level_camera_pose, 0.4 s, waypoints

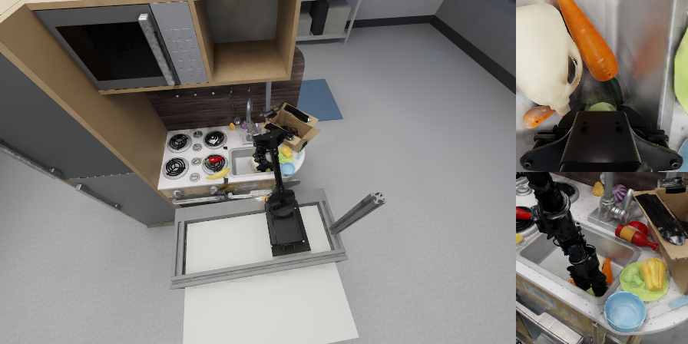R 42 893 540, 29 95 7, 95 -29 10, 31. Camera 926, -1 86 51, 100 1 0
R510723385529595507595471510031

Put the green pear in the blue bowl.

R510706385528596507595471508025
